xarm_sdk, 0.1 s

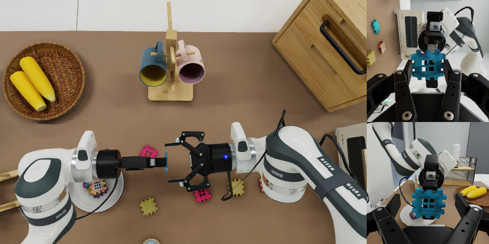R 480 44 251, -8 100 0, 100 8 -1, 87. L 482 51 243, 1 -100 -1, 3 -1 100, 52. Camera 487 4 911, 15 -1 -99, -2 -100 1
right.set_servo_cartesian([480.4, 43.6, 251.3, -107.2, -89.5, 21.7])
right.set_gripper_position(845)
left.set_servo_cartesian([481.8, 51.3, 242.6, 90.8, 1.8, 0.7])
left.set_gripper_position(504)

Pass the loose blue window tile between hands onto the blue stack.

right.set_servo_cartesian([488.4, 41.6, 245.7, 7.5, -89.6, -94.7])
right.set_gripper_position(848)
left.set_servo_cartesian([486.1, 52.4, 242.4, 90.6, 0.2, 2.6])
left.set_gripper_position(407)
